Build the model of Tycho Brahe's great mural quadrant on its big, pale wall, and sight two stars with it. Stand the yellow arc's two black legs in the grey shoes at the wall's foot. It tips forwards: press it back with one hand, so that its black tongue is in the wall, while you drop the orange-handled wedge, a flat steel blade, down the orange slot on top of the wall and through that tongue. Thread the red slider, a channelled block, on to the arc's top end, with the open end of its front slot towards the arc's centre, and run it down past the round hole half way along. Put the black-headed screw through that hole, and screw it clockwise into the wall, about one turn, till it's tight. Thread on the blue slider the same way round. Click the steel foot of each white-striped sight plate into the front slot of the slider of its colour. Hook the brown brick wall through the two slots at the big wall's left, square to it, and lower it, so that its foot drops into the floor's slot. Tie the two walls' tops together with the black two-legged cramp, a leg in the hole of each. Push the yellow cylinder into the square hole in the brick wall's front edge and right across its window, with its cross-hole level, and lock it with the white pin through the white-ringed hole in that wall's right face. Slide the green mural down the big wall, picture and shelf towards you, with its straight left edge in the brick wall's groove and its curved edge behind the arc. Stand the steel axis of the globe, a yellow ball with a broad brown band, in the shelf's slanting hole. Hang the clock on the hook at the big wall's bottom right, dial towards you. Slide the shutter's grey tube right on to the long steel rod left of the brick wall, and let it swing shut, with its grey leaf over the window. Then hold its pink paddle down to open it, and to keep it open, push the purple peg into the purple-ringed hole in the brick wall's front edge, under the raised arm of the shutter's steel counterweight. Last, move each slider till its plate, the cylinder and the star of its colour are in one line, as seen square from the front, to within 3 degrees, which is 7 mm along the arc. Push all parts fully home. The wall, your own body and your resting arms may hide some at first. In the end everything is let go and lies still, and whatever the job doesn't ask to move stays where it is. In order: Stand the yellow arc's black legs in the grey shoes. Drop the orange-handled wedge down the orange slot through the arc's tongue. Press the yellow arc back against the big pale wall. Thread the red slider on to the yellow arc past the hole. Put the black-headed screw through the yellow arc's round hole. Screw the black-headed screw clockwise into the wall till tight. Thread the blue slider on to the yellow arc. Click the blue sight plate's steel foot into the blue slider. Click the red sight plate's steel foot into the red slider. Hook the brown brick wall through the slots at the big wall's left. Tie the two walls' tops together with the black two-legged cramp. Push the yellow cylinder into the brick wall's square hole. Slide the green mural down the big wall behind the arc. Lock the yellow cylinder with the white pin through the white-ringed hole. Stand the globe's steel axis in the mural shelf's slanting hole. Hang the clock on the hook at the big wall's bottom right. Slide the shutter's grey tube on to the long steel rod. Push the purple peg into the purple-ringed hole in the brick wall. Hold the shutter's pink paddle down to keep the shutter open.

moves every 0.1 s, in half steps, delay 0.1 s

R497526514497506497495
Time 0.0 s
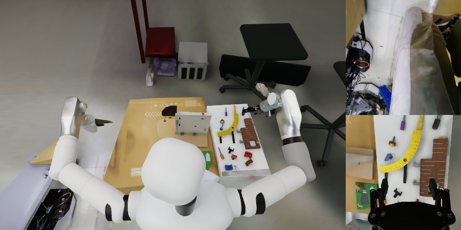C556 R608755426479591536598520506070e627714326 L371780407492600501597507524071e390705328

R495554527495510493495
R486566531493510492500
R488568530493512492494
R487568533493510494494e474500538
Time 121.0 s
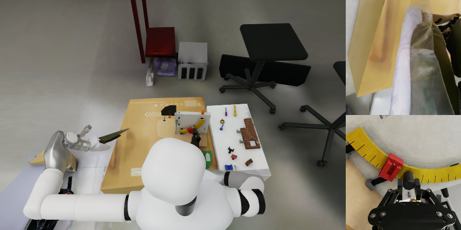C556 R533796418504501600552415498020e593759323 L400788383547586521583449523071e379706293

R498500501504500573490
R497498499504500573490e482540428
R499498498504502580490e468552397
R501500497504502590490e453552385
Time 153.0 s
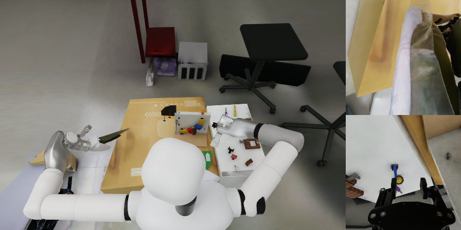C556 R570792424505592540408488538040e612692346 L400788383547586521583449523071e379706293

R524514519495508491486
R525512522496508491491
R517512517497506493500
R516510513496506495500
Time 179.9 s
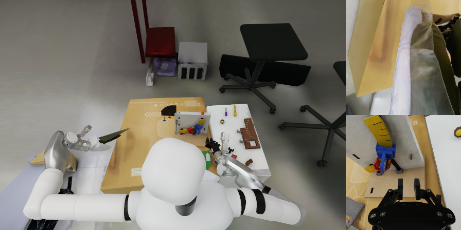C556 R552790401477542588593537506019e624741290 L400788383547586521583449523071e379706293

R533500490495490491500
R530500489495488491500
R529504487492488490500
R531502486493488488500
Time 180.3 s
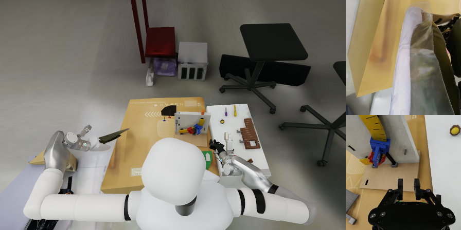C556 R559790399473548584594532512019e629732291 L400788383547586521583449523071e379706293

R529502487493486488500
R529504487491486486500
R530502489490484485500
R527502488490482485500
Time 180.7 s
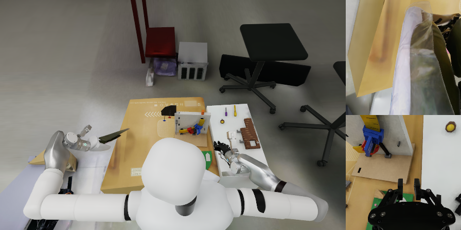C556 R564791396469556577595524521019e633721292 L400788383547586521583449523071e379706293

R530502489490482485500
R531502491489482483500
R531500493489480481500
R529500491489478481500
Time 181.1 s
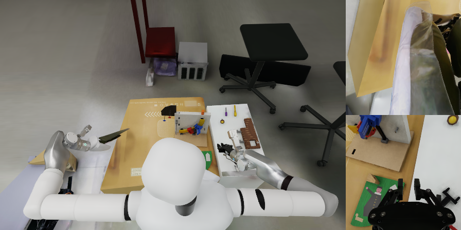C556 R569792392465566567593516532019e636710294 L400788383547586521583449523071e379706293

R531500493490478480500
R529500493489478481500
R529500493488476479500
R529498493487476477500
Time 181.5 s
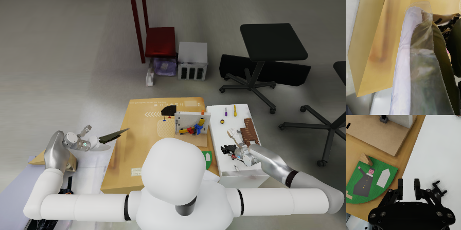C556 R574793389465577553588508547019e636705296 L400788383547586521583449523071e379706293

R528500494487474477500
R524498495487474477500
R520498497489478481500
R513496500491480486500
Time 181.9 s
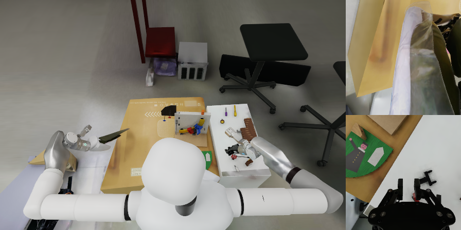C556 R580794386470588538578500563019e636708296 L400788383547586521583449523071e379706293

R513498500491482488500
R513498500493484486500
R512500498493484486505
R509502496491482486500
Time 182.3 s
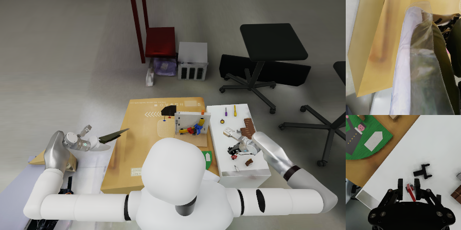C556 R583795385475593527568497573020e635714298 L400788383547586521583449523071e379706293

R511502496489482487500e489542515
R507500497491482488500
R508500499491482488500
R509502496491482486500
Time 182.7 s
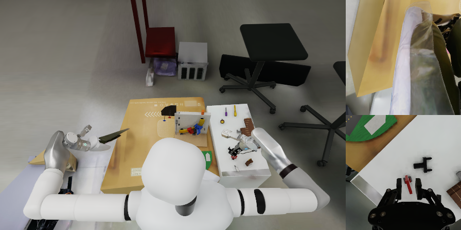C556 R587795383482597516557497582023e633720301 L400788383547586521583449523071e379706293

R509502496491482486500
R509502495491482486500
R507502497491484486500e496496529
R506502498491486488500e498488529
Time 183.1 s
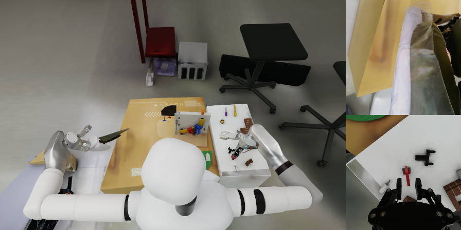C556 R589796381491599507546498589023e631724305 L400788383547586521583449523071e379706293

R510498498494488489500
R510500498495488491500
R507502495493486492500
R505502496493488492500e499488520
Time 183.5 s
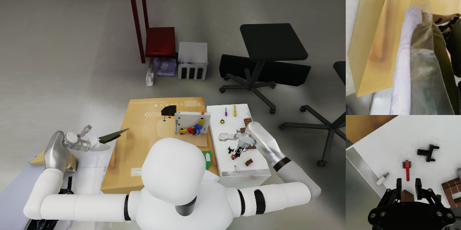C556 R592796380498600501538499593023e631723309 L400788383547586521583449523071e379706293

R500500500496494495500e501484515
R503498501
hold
hold
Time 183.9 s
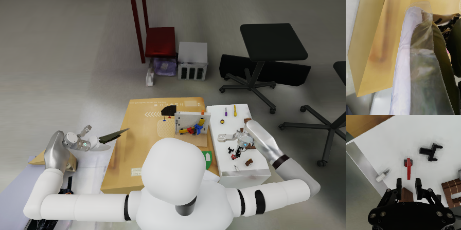C556 R592797380500600500535500594023e631722311 L400788383547586521583449523071e379706293

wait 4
R499518503
R499534503
R499536496
R498532494e502492506
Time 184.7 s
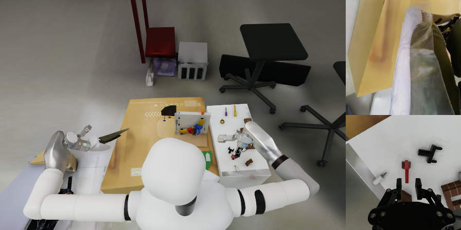C556 R592801380500600500535500594023e630722312 L400788383547586521583449523071e379706293

R499528498e503488507
R505520502
R503516501
R498512501
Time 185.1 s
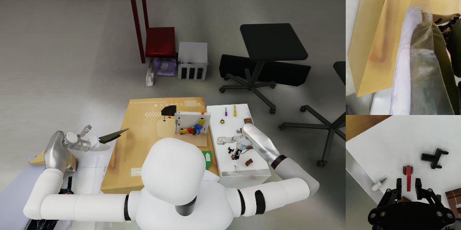C556 R592805380500600500535500594023e630722313 L400788383547586521583449523071e379706293

R497512499
R497514499e502492506
R499516496e502490506
R503512501
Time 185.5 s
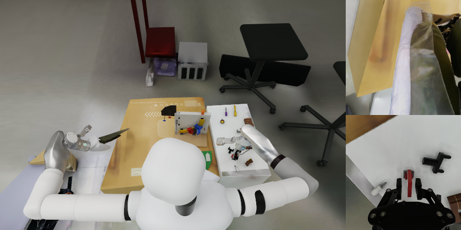C556 R591808380500600500535501594023e630722314 L400788383547586521583449523071e379706293

R503508501
hold
hold
R498502501502500499476
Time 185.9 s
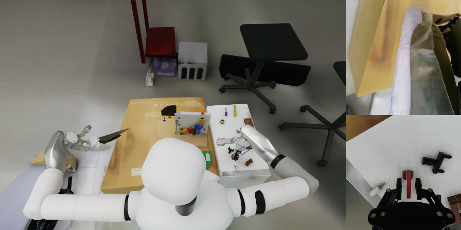C556 R592808380500600500535500594023e630721314 L400788383547586521583449523071e379706293

R500502500502500499476
R499502496500498500487
R501502497498500501495
R501500497498500501495
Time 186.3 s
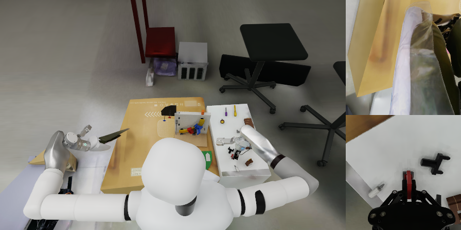C556 R592809381500600501535499594006e630721314 L400788383547586521583449523071e379706293

R501500497500500500495
hold
hold
hold
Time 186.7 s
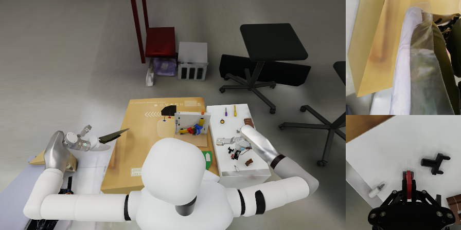C556 R592809380500600501535499594006e630720313 L400788383547586521583449523071e379706293

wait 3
R496482500504502505495
R491462499508506510495
R478458504512512515495
R463466505513518517495
R453476505511522519495
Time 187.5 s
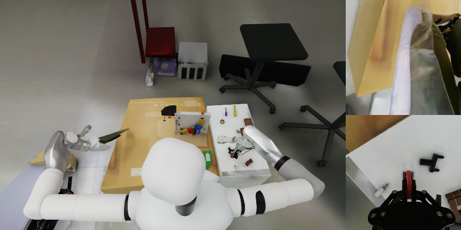C556 R587802381491599508543496590006e632717310 L400788383547586521583449523071e379706293

R449480506510522520495
R451484506510522520495
R449484506510522520495
R454484502509518518495
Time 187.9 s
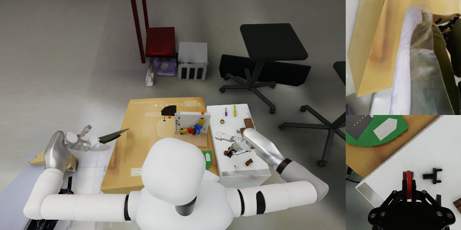C556 R576799382479596519559497581006e634715307 L400788383547586521583449523071e379706293

R456484503508518516495
R463488503507518514495
R463490505507514514495
R465490504507514514495
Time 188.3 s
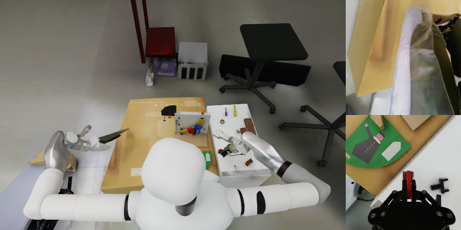C556 R568796384472592527569500573006e634714305 L400788383547586521583449523071e379706293

R466490506508516516495
R466492506508518516495
R467494508508518516495
R464494507509516518495
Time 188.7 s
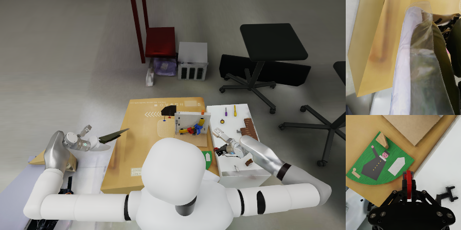C556 R561794386466586538578503563006e634714304 L400788383547586521583449523071e379706293

R464496507509518518495
R464498507510518520495
R462498506510518520495
R462500508508520521495
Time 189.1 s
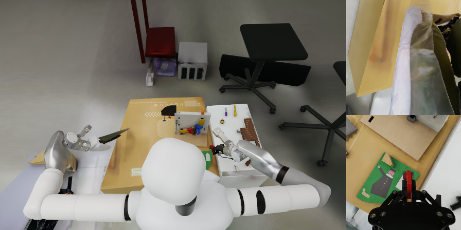C556 R555793389461577550585509552006e634716303 L400788383547586521583449523071e379706293

R459500509508520522495
R461502510511520524495
R459502509511520524495
R460506508509522524495
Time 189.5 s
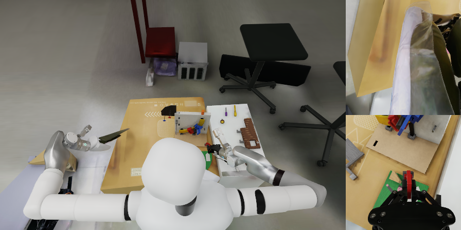C556 R548792392459566563590519539006e633721303 L400788383547586521583449523071e379706293

R457504512510522526495
R460506513512522527495
R461506515512524527495
R463508516512526527495
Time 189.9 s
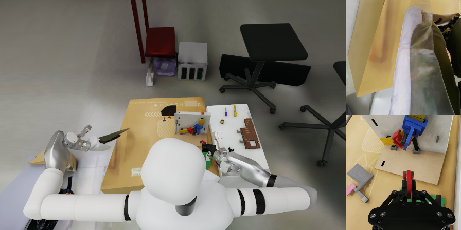C556 R541793396460551576591532526006e628731302 L400788383547586521583449523071e379706293

R460506519512524527495
R464508518512522526495
R468506516512522526495
R470506516509522524495
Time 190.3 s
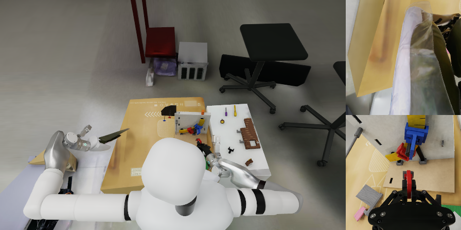C556 R535793400466536587587546515006e620745301 L400788383547586521583449523071e379706293

R470506518509520524495
R470504518511520524495
R472506517510522522495
R470504518510520522495
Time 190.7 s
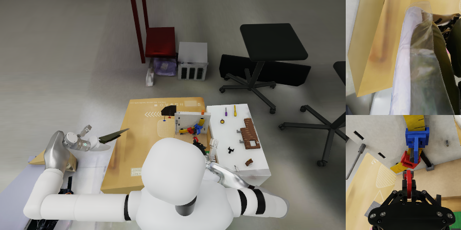C556 R530794403475524594581559507006e610756298 L400788383547586521583449523071e379706293

R470504518511520524495
R472504517511520524495
R472506517510520522495
R473504519512522521495
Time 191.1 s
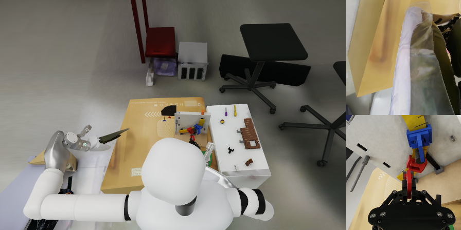C556 R525794407486512598571570501006e596764297 L400788383547586521583449523071e379706293

R471504519513522523495
R472506521511520524495
R475504524510518520495
R485498527507514514495
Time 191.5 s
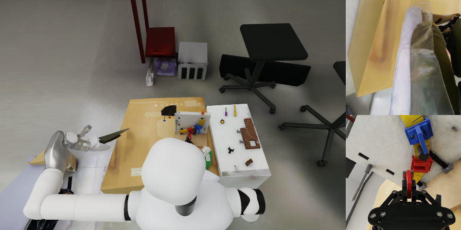C556 R520796410499503600560580498006e582770297 L400788383547586521583449523071e379706293

R491496527504510511495
R499496520502506506495
R500496517
R504496516
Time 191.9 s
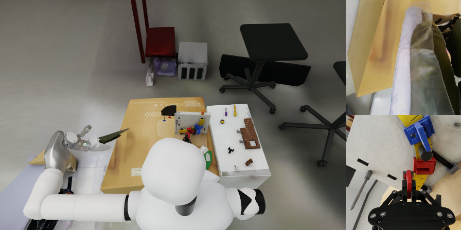C556 R519796413504501600556583497006e576771299 L400788383547586521583449523071e379706293

R504496518
R504498516
R504496516
R504496516
